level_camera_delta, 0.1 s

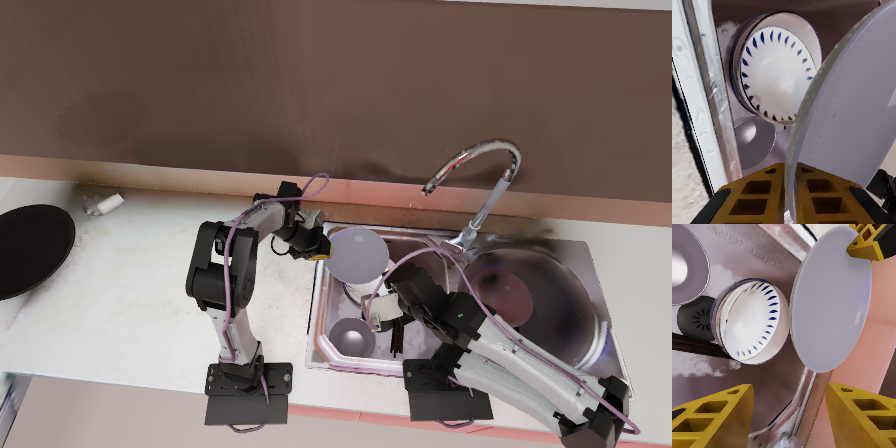R 123 803 340, -31 74 59, -28 -67 69, 44. L -30 863 460, 64 77 -8, 77 -64 -5, 4. Camera 1145, 0 84 54, 100 1 0

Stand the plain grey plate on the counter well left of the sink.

R528501492492516501501 L457497502502493501496
